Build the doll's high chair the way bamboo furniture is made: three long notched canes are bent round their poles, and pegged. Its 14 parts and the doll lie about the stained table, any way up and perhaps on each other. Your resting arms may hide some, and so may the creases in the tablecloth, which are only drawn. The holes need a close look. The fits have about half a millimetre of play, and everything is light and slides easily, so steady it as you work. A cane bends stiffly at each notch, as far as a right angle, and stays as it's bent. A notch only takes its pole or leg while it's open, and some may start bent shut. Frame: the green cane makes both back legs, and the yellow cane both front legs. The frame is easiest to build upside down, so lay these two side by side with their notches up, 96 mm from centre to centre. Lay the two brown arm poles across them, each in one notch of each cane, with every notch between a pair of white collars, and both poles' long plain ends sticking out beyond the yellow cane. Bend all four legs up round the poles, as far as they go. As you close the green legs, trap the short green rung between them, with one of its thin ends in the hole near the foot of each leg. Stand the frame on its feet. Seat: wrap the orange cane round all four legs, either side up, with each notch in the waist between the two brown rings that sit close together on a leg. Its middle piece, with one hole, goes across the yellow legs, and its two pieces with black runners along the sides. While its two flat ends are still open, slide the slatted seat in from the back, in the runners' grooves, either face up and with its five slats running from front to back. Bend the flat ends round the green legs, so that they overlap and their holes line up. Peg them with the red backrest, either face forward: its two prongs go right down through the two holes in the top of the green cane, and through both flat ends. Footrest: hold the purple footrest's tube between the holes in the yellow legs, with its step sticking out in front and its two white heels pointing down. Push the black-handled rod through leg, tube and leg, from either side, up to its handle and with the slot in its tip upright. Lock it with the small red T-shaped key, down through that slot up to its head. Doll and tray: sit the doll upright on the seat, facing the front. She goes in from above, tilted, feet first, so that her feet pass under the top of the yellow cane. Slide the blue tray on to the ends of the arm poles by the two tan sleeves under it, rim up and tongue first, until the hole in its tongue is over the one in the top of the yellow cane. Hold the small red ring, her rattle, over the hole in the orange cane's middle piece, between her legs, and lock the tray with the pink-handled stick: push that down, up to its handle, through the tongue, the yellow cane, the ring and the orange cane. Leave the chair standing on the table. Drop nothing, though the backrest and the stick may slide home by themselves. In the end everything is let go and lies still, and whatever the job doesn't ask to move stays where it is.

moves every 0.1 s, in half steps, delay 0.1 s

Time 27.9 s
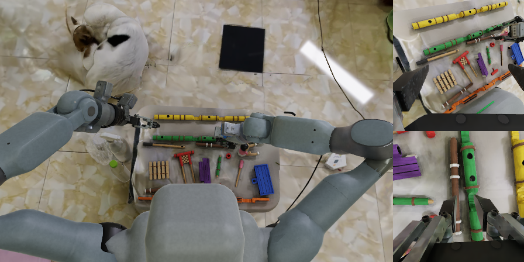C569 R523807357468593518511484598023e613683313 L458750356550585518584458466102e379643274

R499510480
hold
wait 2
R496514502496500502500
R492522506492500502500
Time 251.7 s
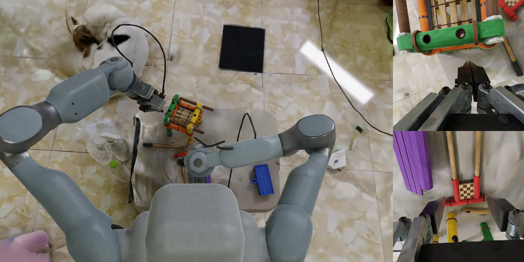C569 R489807339491595529402496483058e586715333 L466781383537593499454517413002e390670318

R498508502499496486500e451468524
R498502504e481468513
R505498510
hold
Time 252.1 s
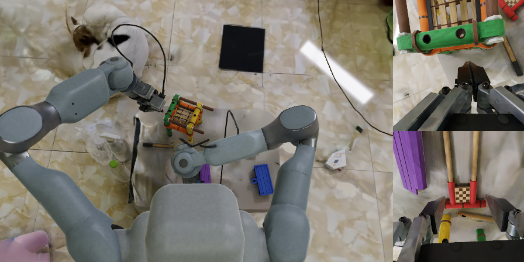C569 R489808339497596529402502481058e576713337 L466781383537593499454517413002e390670318

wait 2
R500512506
R501522510
R504526508
R502522504e490480505
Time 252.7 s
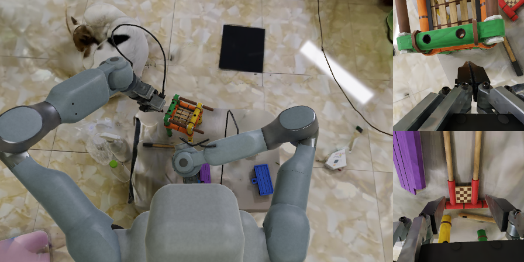C569 R489811341496596529402502481058e576712338 L466781383537593499454517413002e390670318

R502514502e488470507
R504508508
R502512506
R498514506
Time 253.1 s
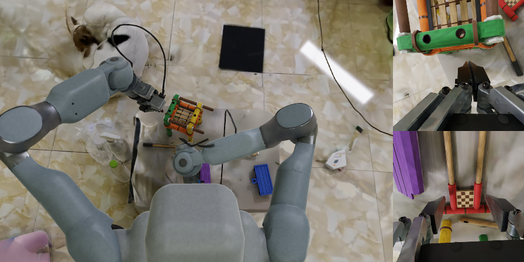C569 R489813341497596529402502481058e574710338 L466781383537593499454517413002e390670318

R498516504
R500514502e494492504
R500508500500500500478e494490504
R502500502500500500478
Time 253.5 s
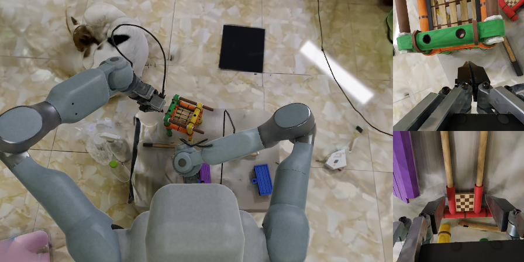C569 R489816342496596529402502481052e573710339 L466781383537593499454517413002e390670318

R500500502500500500485
R502500502500500500490
R502500502500500500490
R500500502500500500490
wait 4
R500490500
R500480500
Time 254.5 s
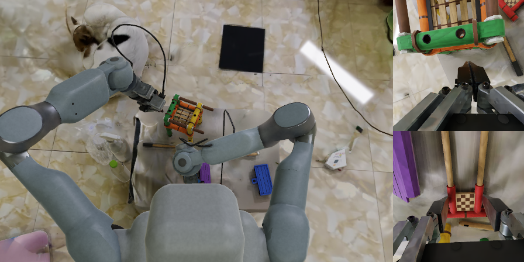C569 R489815342496596528402502481047e574708339 L466781383537593499454517413002e390670318

R500452500502498502490
R500428500
R498396504508492506490
R498374506511488511490e541414484
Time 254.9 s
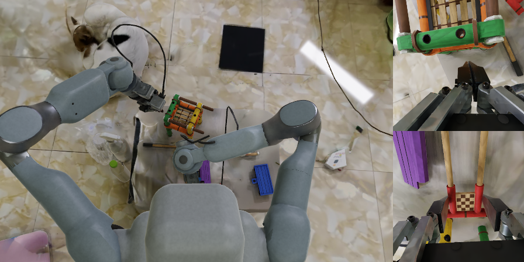C569 R489802342494595530402500479047e578701337 L466781383537593499454517413002e390670318

R502364504513486513490e551406475
R499362510515484513490
R501364510517484515490
R499364514519482517490
